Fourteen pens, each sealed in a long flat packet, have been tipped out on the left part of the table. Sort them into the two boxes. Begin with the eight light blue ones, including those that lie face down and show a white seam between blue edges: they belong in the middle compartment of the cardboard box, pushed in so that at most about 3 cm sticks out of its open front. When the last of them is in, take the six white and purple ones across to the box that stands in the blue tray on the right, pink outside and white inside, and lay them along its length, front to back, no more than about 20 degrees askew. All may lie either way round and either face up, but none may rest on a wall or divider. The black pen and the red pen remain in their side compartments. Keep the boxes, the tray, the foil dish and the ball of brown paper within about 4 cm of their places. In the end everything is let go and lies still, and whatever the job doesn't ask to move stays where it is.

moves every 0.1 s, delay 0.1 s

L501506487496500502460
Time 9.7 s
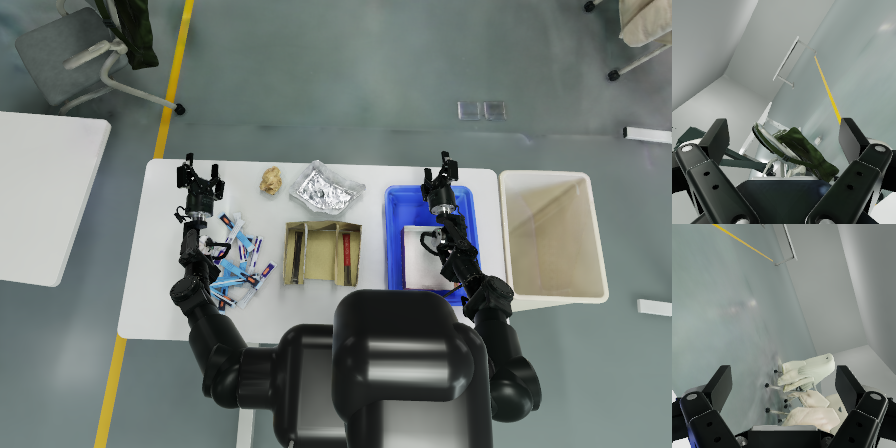C572 R569782394496513599535407513088e583740284 L403772387497496600448415495088e419736277

L502512475492500505460
L499521454484501510467
L498526442477501515487
L498526440474504516500
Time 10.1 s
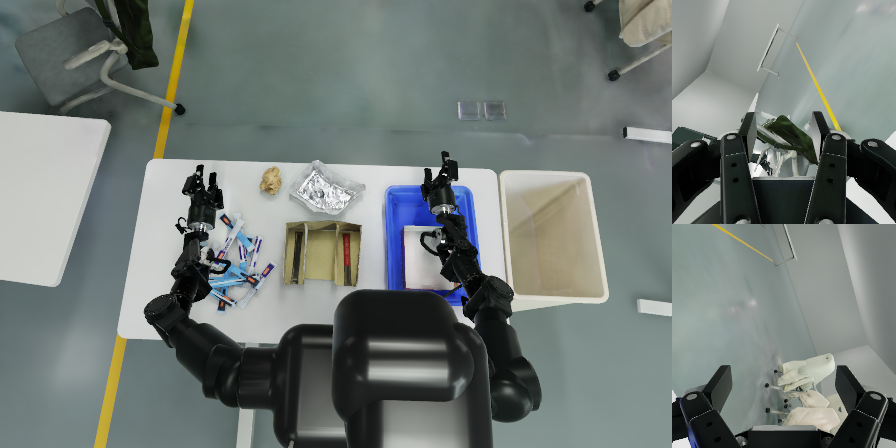C572 R569782394496513599535407513088e583740284 L406779373497517599459410514045e407730266

L498523445473505516500e470465466
L497519451474506516500e478465477
L500519452474507514500
L499518455474509514500
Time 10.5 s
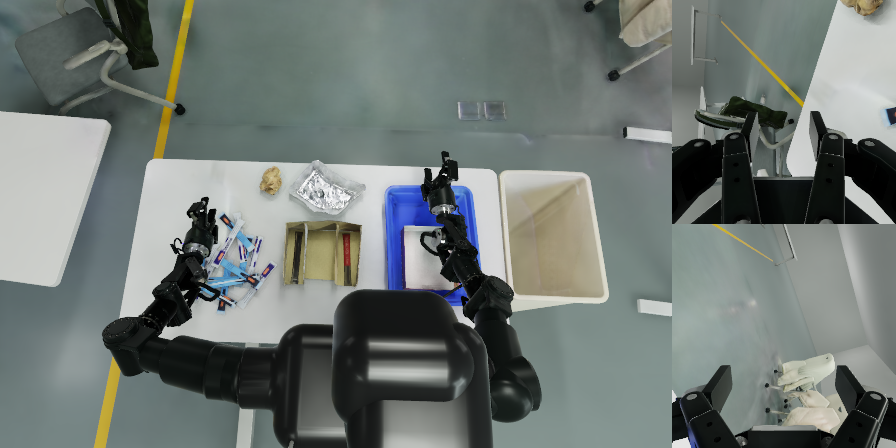C572 R569782394496513599535407513088e583740284 L407790352498553585481417552045e396717255

L499514459475511513500
L499513461476512512500
L500513462477512511500
L500514461476513510500
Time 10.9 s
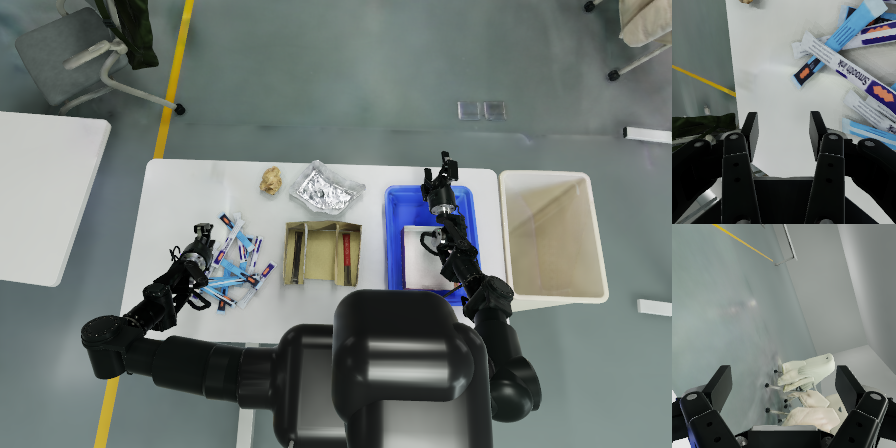C572 R569782394496513599535407513088e583740284 L409799334499581559505441580045e392705255

L501514461476514509500
L503515460477515507500
L504517457476516505500
L504520451476516503500
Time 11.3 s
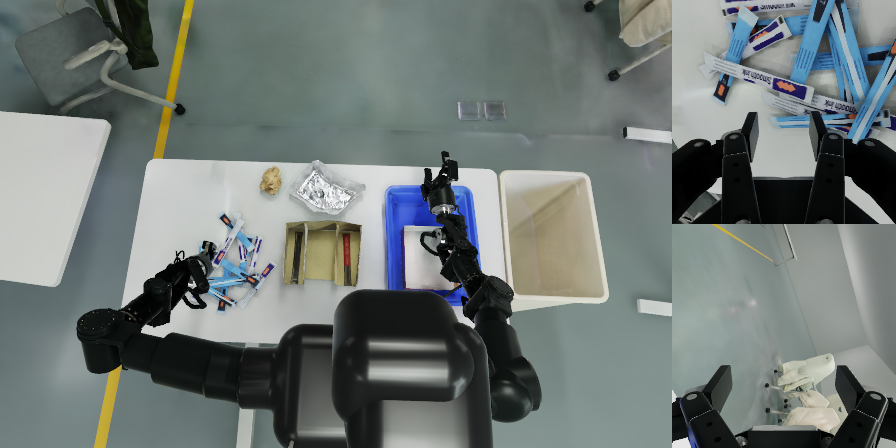C572 R569782394496513599535407513088e583740284 L410807314499597526529476592045e392702258

L504522448477516502500
L504519456483512500500
L504515468489507500500e502501510
L502508483495503500500e502498508
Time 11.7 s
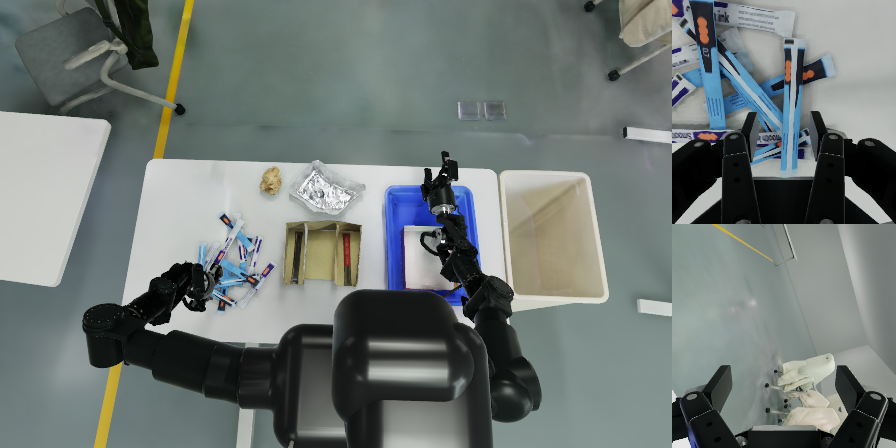C572 R569782394496513599535407513088e583740284 L411816293500600499545501589045e393703260

L502500503
L501498505
hold
hold
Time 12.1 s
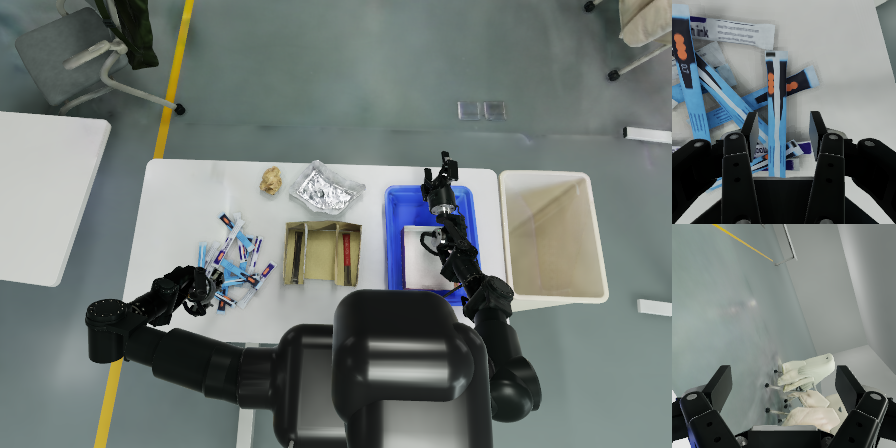C572 R569782394496513599535407513088e583740284 L412816294500600499546500589045e394704262

L503514502
L507529502
L508535499
L506532498
L504522498e508513513
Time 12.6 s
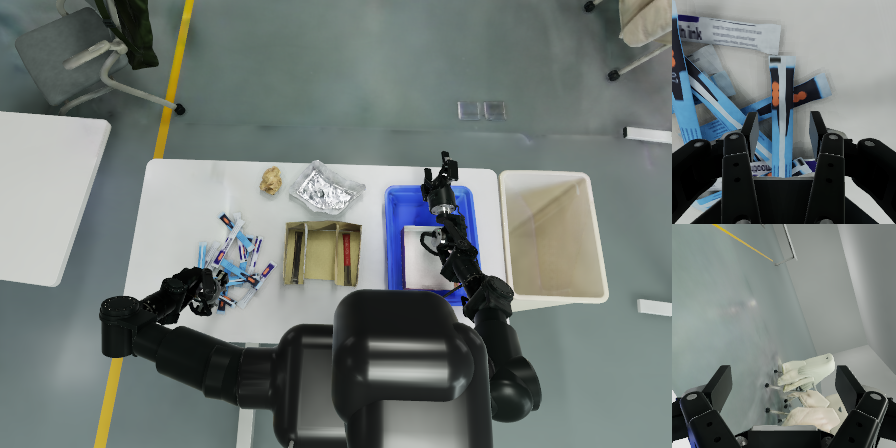C572 R569782394496513599535407513088e583740284 L413827295500600500546500589045e396710265

L504513497e506505512
L502503506501500500460
L501501504501500500460
L500501500500500500469
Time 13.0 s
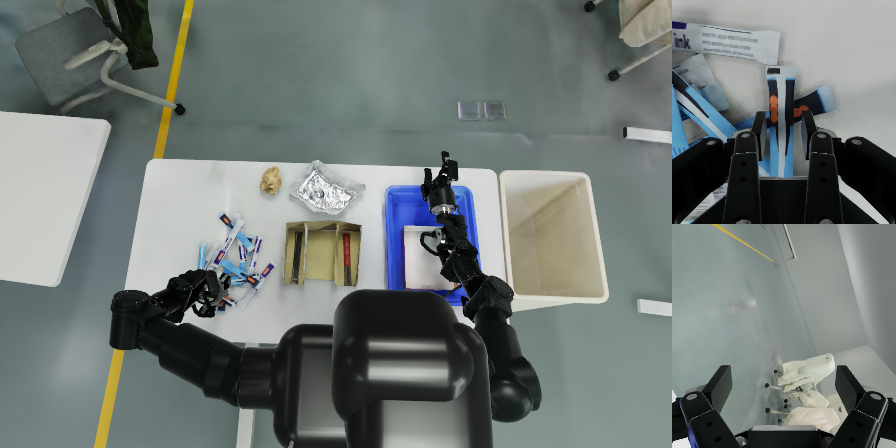C572 R569782394496513599535407513088e583740284 L414830295500600500546500589012e398713268

L500501500500500500489
hold
hold
L500487499500500500540
L500472500500500500540
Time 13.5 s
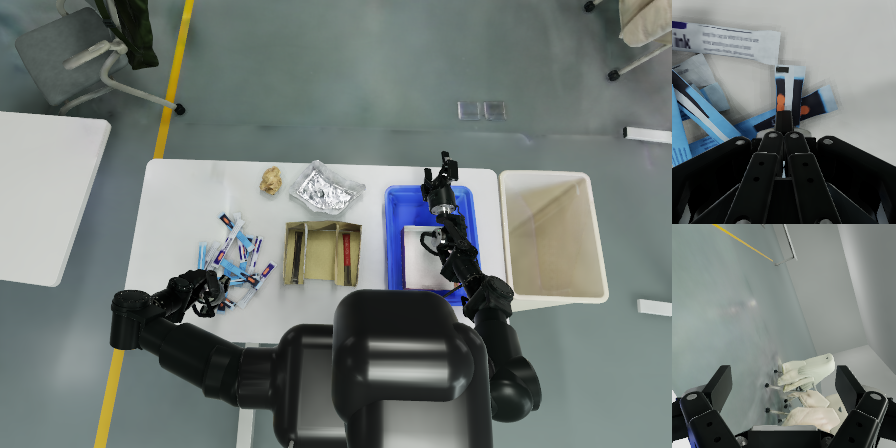C572 R569782394496513599535407513088e583740284 L414829294501600499546500589009e397711267

L497464502500500501534
L496463504501500501514
L497477503
L496491503e500490503
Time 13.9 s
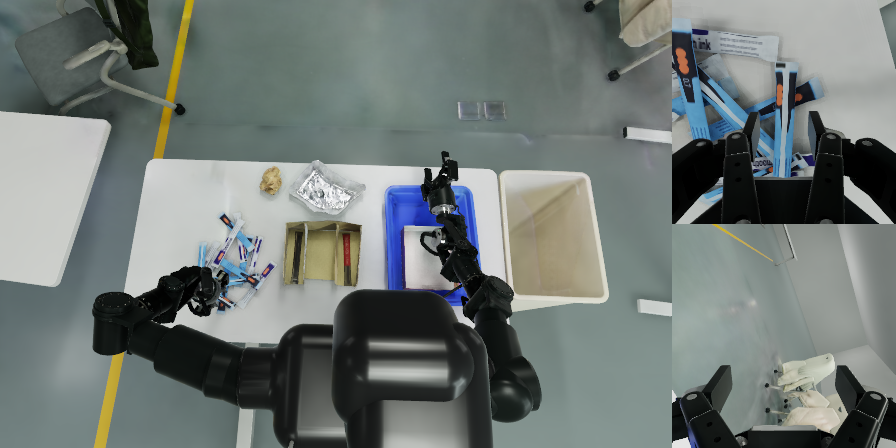C572 R569782394496513599535407513088e583740284 L414817294500600499547500588043e394703265

L498499501e501496505
L500498506
L500499503
L499499502
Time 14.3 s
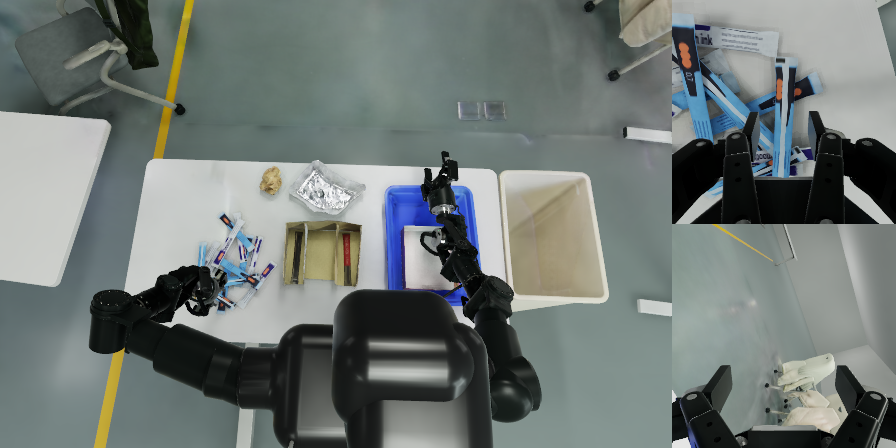C572 R569782394496513599535407513088e583740284 L414816295500600500546500589043e394701266

hold
hold
L510500507501500502500
L520500515502501504500
L541500526504504506500
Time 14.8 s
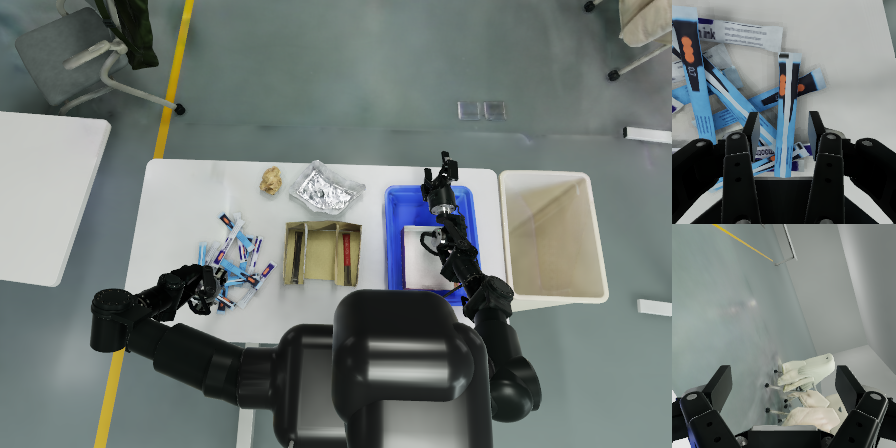C572 R569782394496513599535407513088e583740284 L416817297496600500546501589043e396703270

L551500535506505509500
L551500531505505506500e527514544
L541500523504504503500e527506539
L523497519503503501500
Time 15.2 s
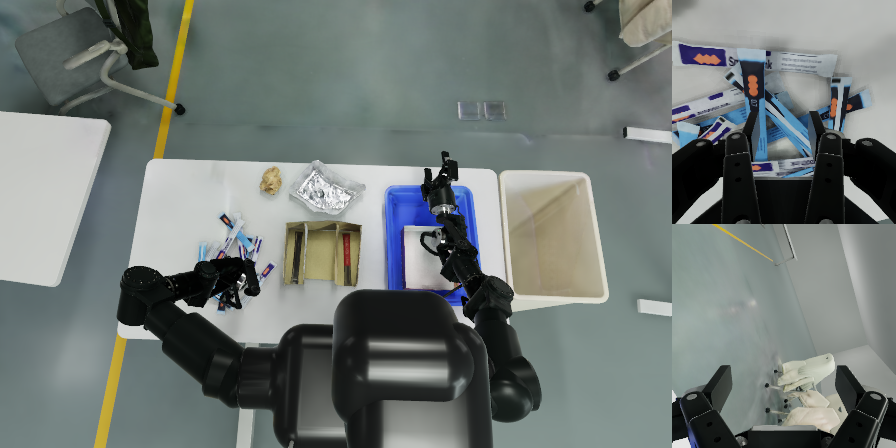C572 R569782394496513599535407513088e583740284 L431817307485599507549502587043e403709280

L511499509
hold
hold
hold
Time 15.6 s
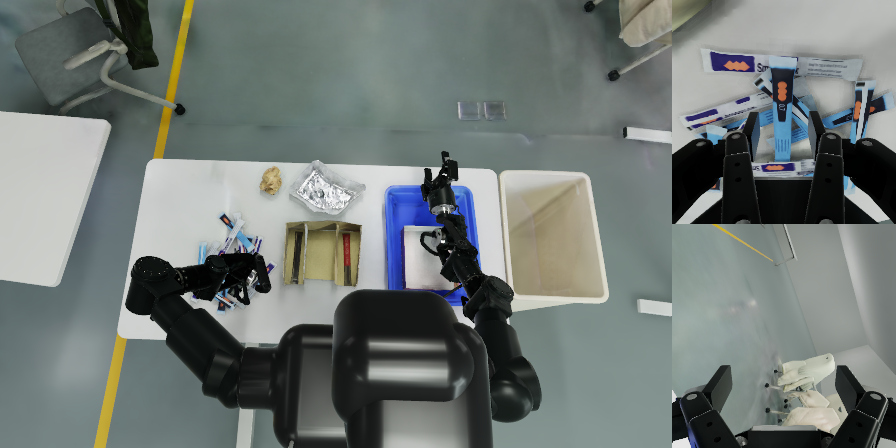C572 R569782394496513599535407513088e583740284 L434817309485599508551501586043e406710284

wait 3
L501513500
L501526500
L501529497
L502525497e514512511
L502517498e513505512
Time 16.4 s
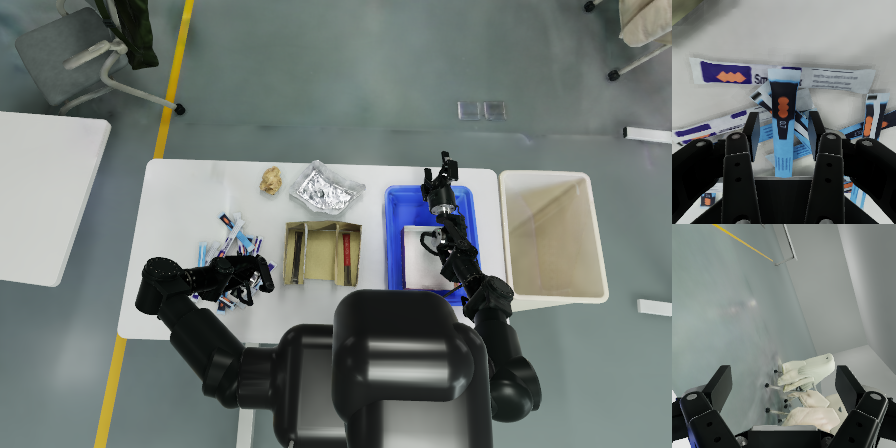C572 R569782394496513599535407513088e583740284 L433827308485599507550502587043e409715285

L504508505
L502503504501500500460
L500502500500500500460
L500501499500500500471e504497506
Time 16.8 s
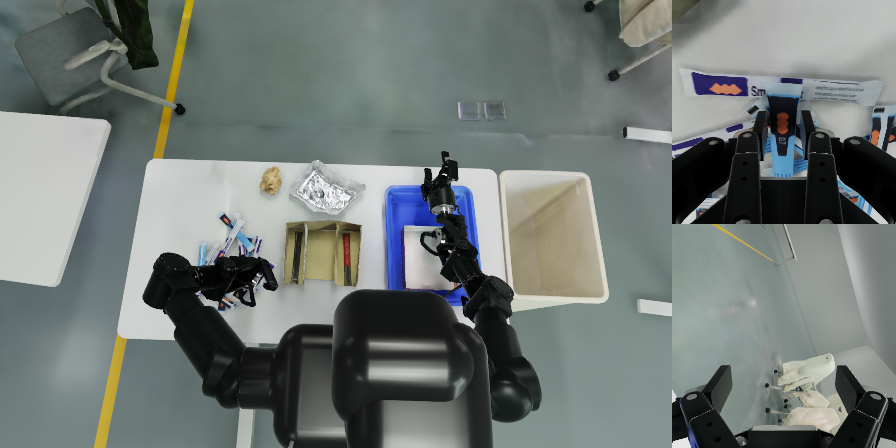C572 R569782394496513599535407513088e583740284 L434829309485599508550501586020e412716288

L500501499500500500481e504497506
L502498504501500500481
L501499503501500500481
hold
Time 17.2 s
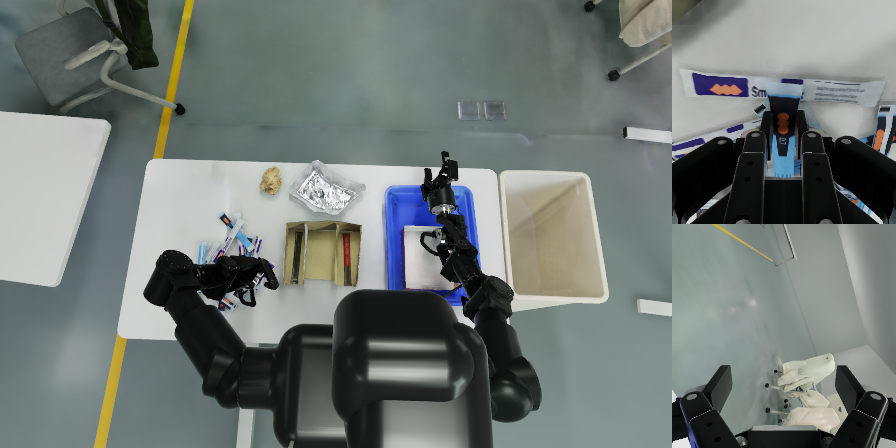C572 R569782394496513599535407513088e583740284 L434830309485599508550500586021e412715289

L500492499498500498490
L500484499497500495490
L500479502495500491490
L500479502493499487490
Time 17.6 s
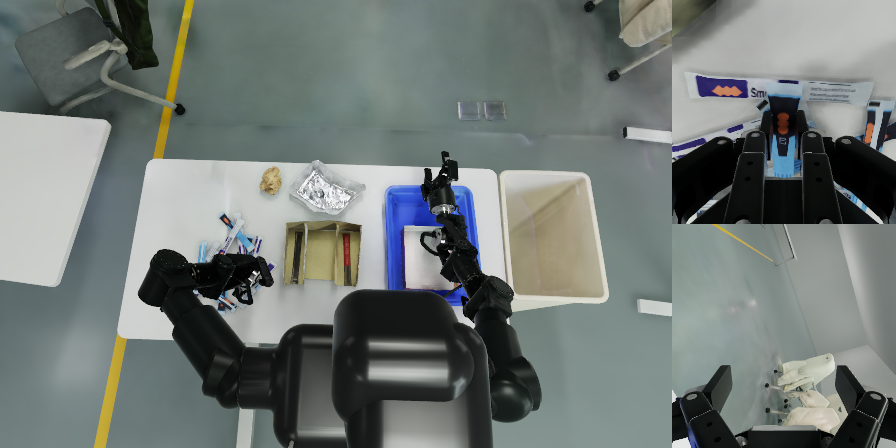C572 R569782394496513599535407513088e583740284 L436825307493600502551502586021e410710288

L500481502494499488490e493475500
L499483501495498490490e496478502
L506483503498499494490
L507486500
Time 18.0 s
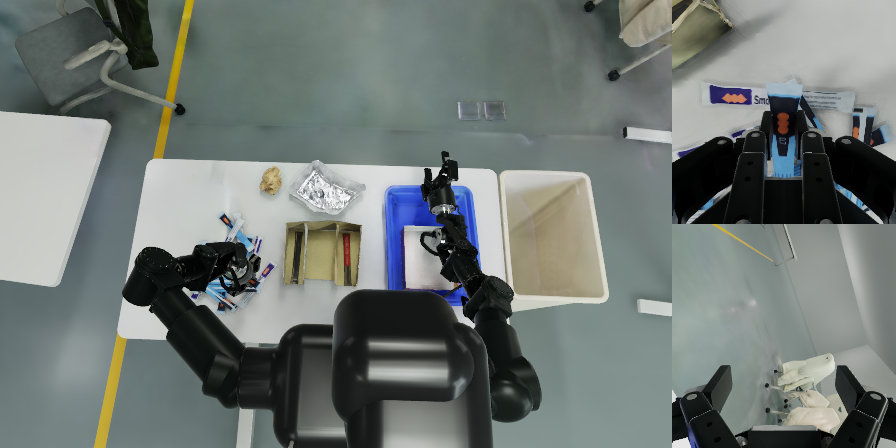C572 R569782394496513599535407513088e583740284 L437818307508599494550501586021e407703287

L507484497501500501490
L504481500502500502490
L501480502507500510490e507480510
L500481502511500517490e515483518
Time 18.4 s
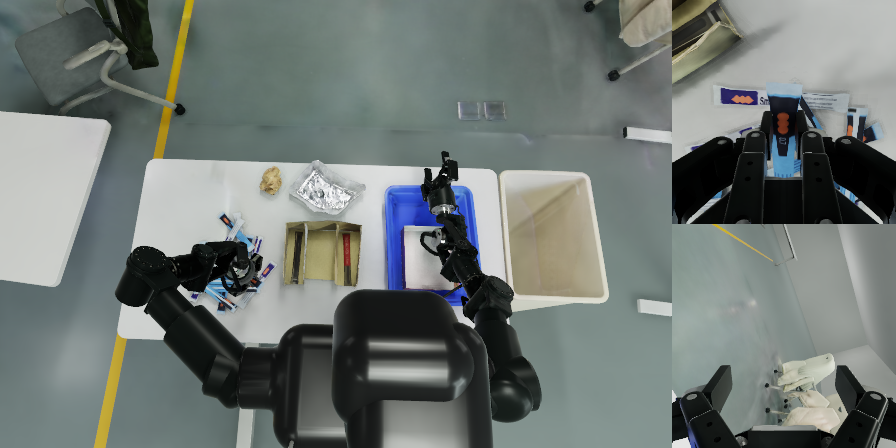C572 R569782394496513599535407513088e583740284 L437812305500600498549502587021e407698288

L507481504509502514490
L507486502506502509490
L503493499503501505490
L502498499e506496506
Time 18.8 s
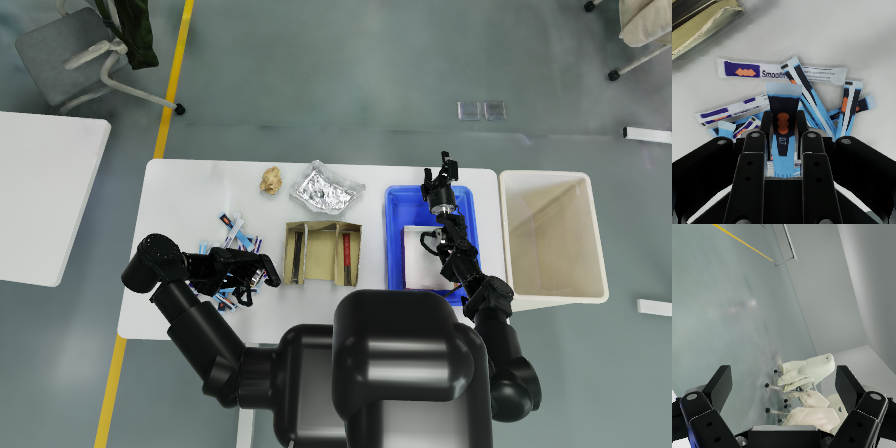C572 R569782394496513599535407513088e583740284 L439806306485599508550501587021e411695292

Le505496504
L501499502
hold
hold
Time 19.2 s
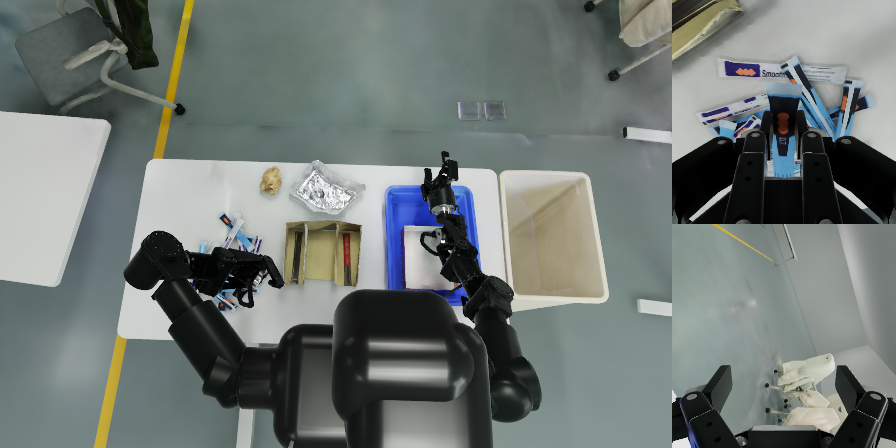C572 R569782394496513599535407513088e583740284 L439806306485598508550501586021e414694294

hold
L513500503499505498490
L526501506498511497490
L539501511498521495490
L548501512498528493490e534491523
L547500512499531492490e536489521
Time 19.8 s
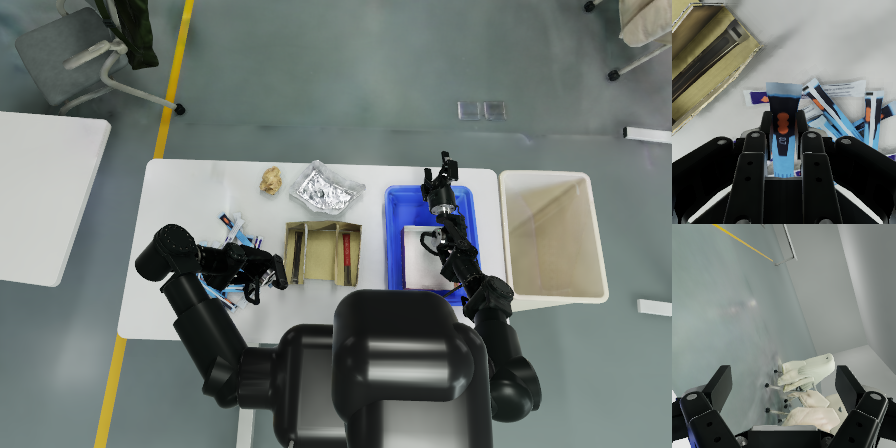C572 R569782394496513599535407513088e583740284 L453807307494600506571500570021e420693299

L547498515500533492490
L543499514501532492490
L542500512502532492490
L547501512504531492490
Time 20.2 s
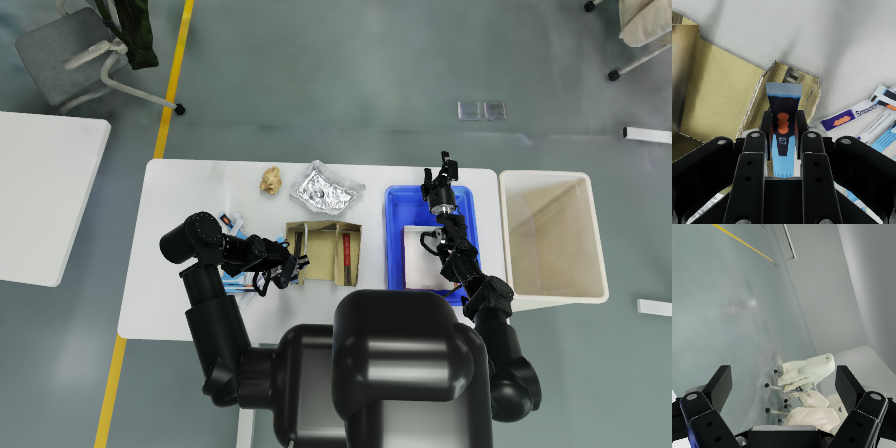C572 R569782394496513599535407513088e583740284 L472806311510599506595488530021e432692305

L553502513505531492490
L547520510503521495490
L537538508502510497490
L521544499499504499490
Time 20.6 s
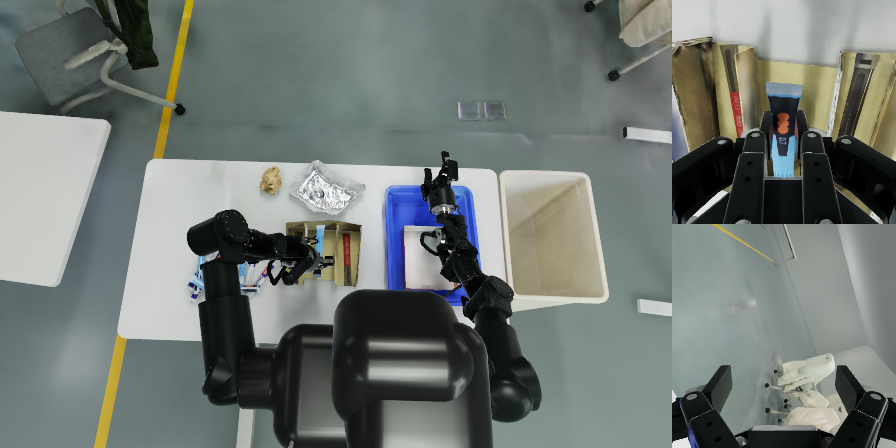C572 R569782394496513599535407513088e583740284 L489814317520598507598480499021e442698308

L508541495
L501530496
L500520496e498522495
L500510498500500500514e494514496
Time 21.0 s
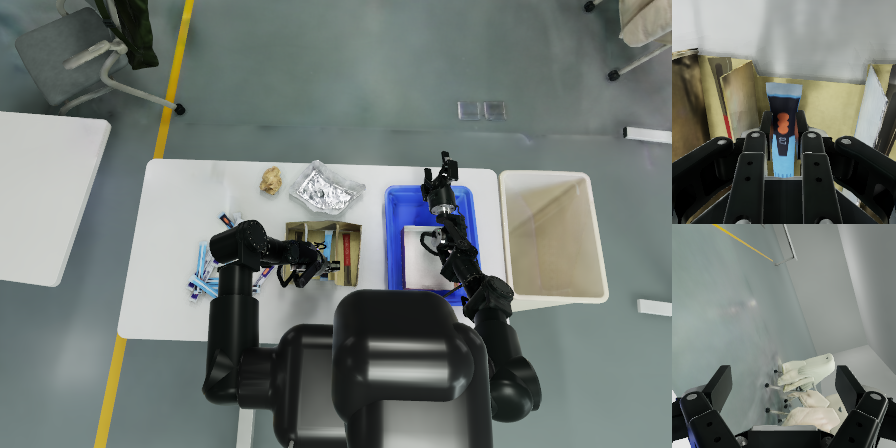C572 R569782394496513599535407513088e583740284 L491826316520598506598480498021e447709307

L498505498500499500510
L499501501500499500507
hold
hold
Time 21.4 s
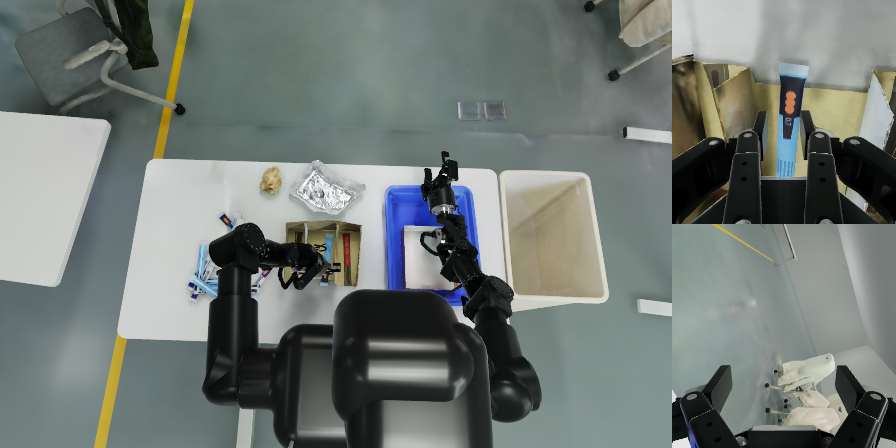C572 R569782394496513599535407513088e583740284 L491827315520598506598480498029e446711306

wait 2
L499486500
L499472500
L489456501498493503514
L477447499495487506514
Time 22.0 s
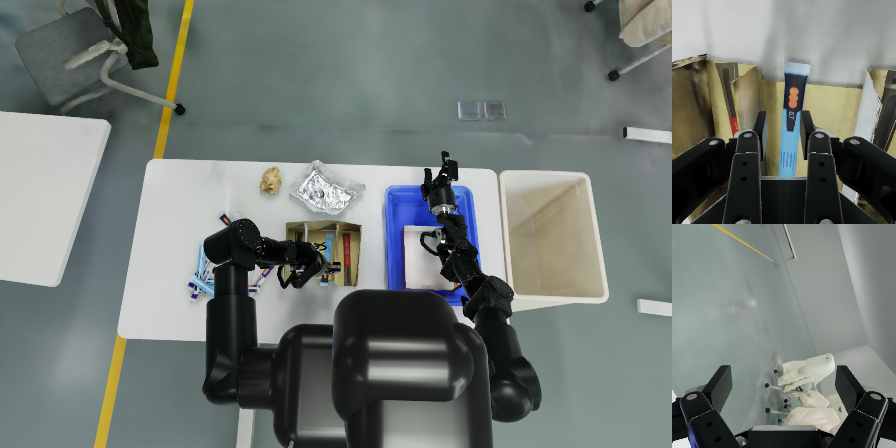C572 R569782394496513599535407513088e583740284 L489817313518598503598482503034e443705307

L462465497492479510509
L453486496491473513500
L453497492492470514500
L457498492495470514500e501490500
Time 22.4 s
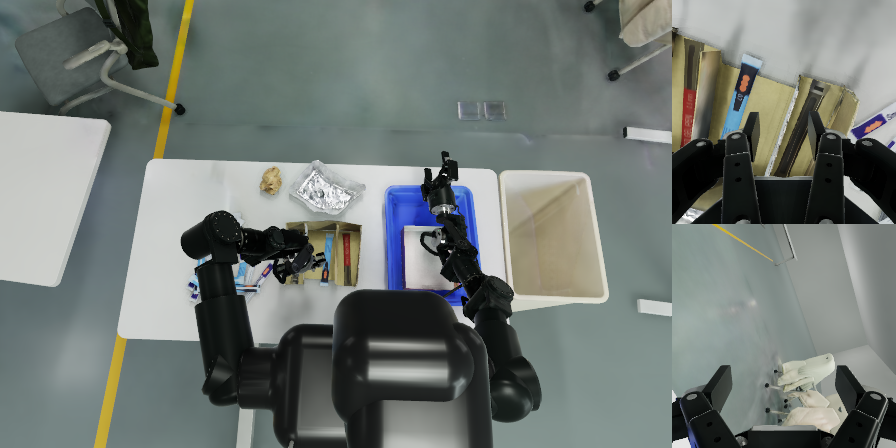C572 R569782394496513599535407513088e583740284 L473808312501600495592501540042e437695307

L458500490498469514500e504490501
L461498494502470515500
L461499491505470513500
L458501489507469512500
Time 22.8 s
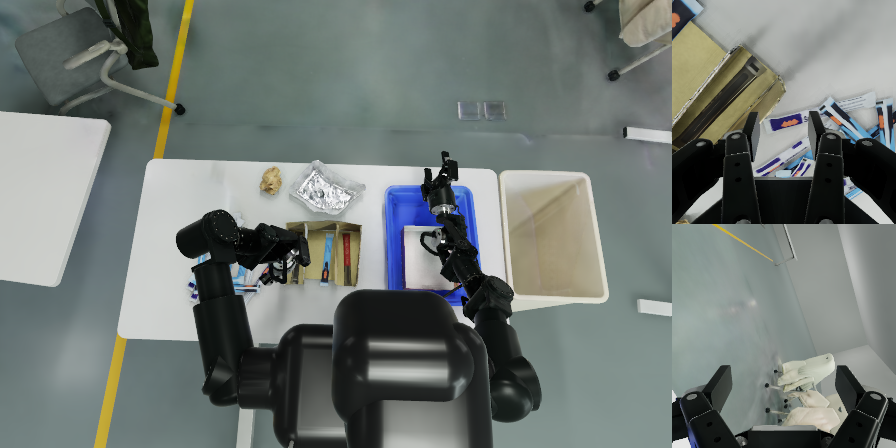C572 R569782394496513599535407513088e583740284 L456808309483598493562516577042e434693306

L456504488511468509500e480503492
L455507488514469508500e477506490
L451512487517470507500
L450517485518470504500
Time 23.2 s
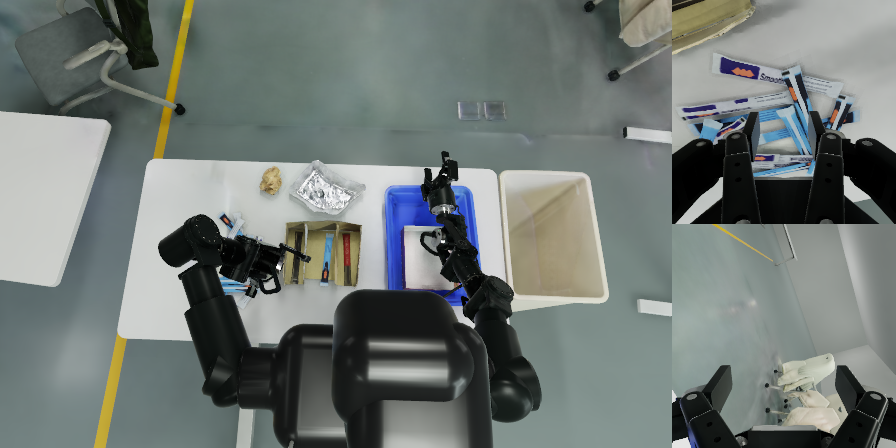C572 R569782394496513599535407513088e583740284 L438811307474597503521502598042e426696302

L453516486515477504500
L460515485509485503500e483513489
L479509490504492501500e495506496
L494502497
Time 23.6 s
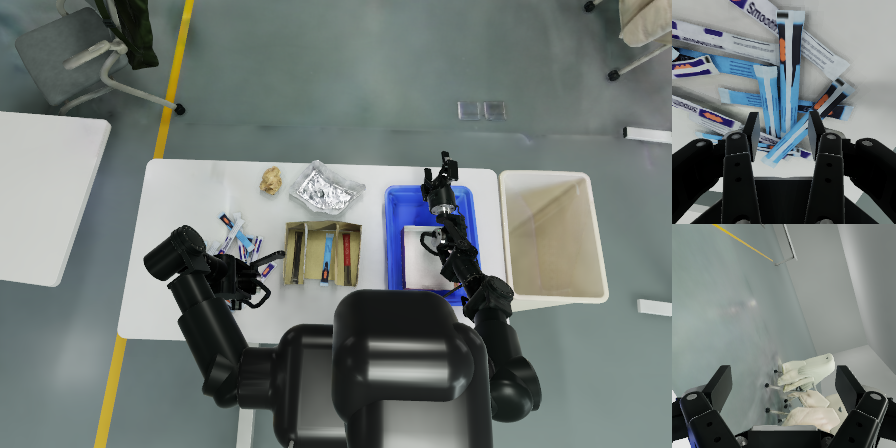C572 R569782394496513599535407513088e583740284 L423817303469594511496487599042e420700299

hold
hold
hold
L498500508499508499506
L495500515497516498506
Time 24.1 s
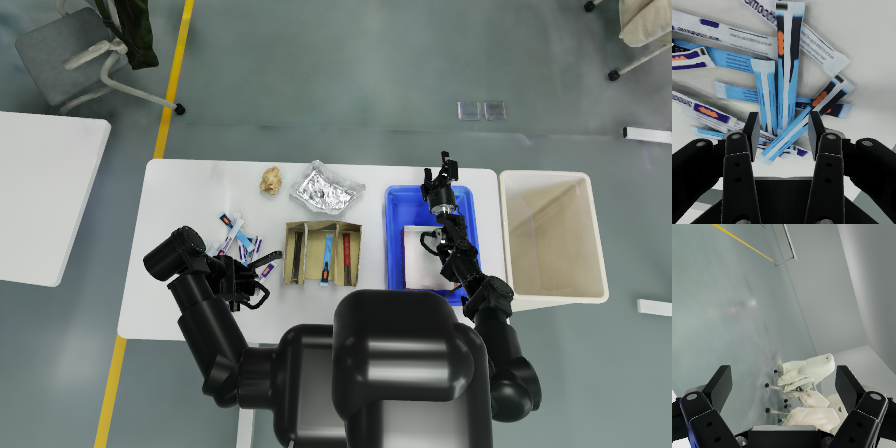C572 R569782394496513599535407513088e583740284 L423817303470595512500488599044e421699299

L493499524497525498495
L494498528497532497492e521485513
L495498527498534498494e520488511
L497498527499535498500
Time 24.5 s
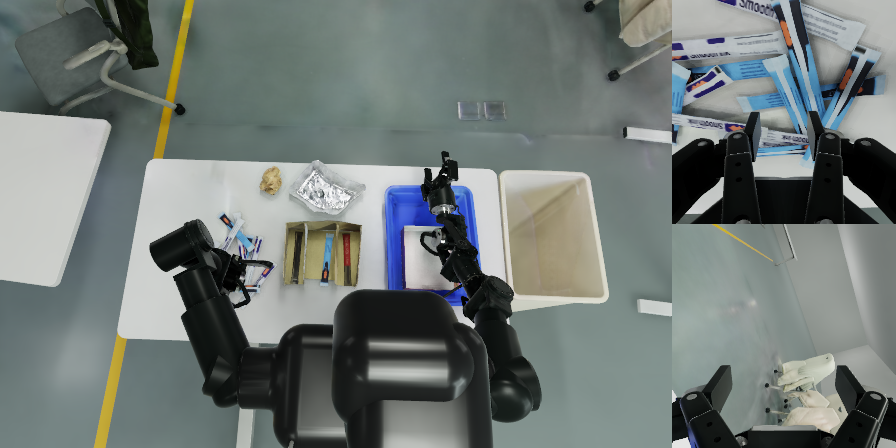C572 R569782394496513599535407513088e583740284 L420817312480596518541492591040e425695302

L496499522500535499500
L494499521501535500500
L496500520501535500500
L496500520502534501500
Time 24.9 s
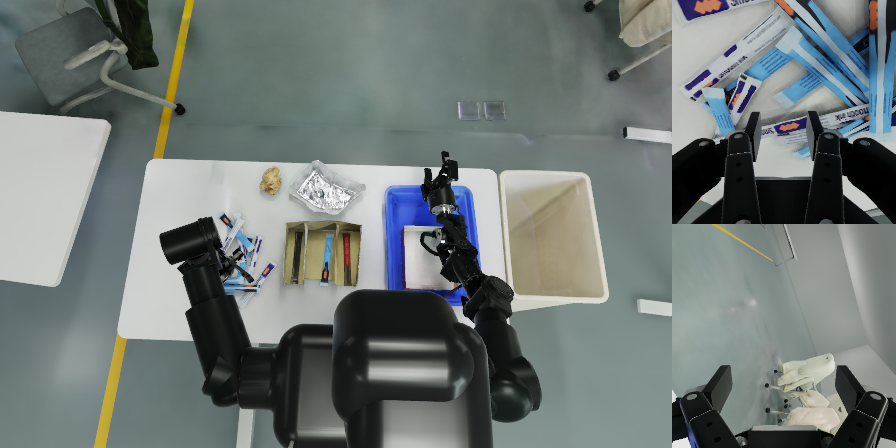C572 R569782394496513599535407513088e583740284 L418817319493597525581491558040e429695304

L496500518504534502500
L495501517505534502500
L494501518505534502500
L494501519506534503500
